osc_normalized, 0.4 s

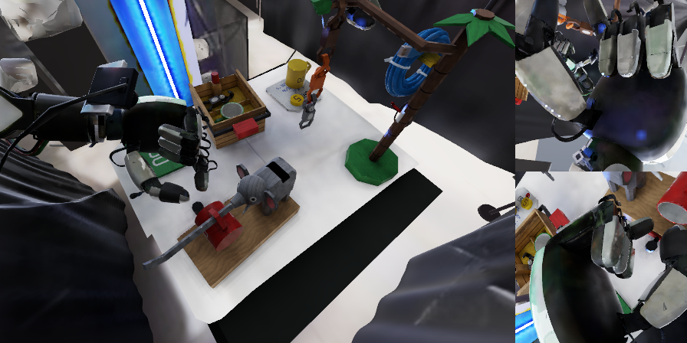R 488 -160 92, 85 -4 -53, 11 -97 24, 14, tips 15 92 76, 16 51 79, 15 73 13, 34 72 4, 50 73 -9. L 451 211 217, 48 -47 -74, 43 -61 66, 32, tips 35 -104 68, 35 -45 70, 19 -73 9, 32 -72 -5, 47 -70 -19. Camera 668 -182 402, -41 33 -85, 60 80 2

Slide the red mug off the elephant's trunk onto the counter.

[0.038, -0.051, -0.019, -0.032, -0.122, 0.086, 0.59, 0.000, 0.000, 0.000, 0.000, 0.000, 0.000, 0.000, 0.000, 0.000, 0.000, 0.000, 0.000, 0.000, 0.000, 0.000, 0.000, 0.000, 0.000, 0.000, 0.000, 0.000, 0.22, 0.000, 0.000, 0.000, 0.000, 0.000, 0.000, 0.000, 0.000, 0.000, 0.000, 0.000, 0.000, 0.000, 0.000, 0.000]
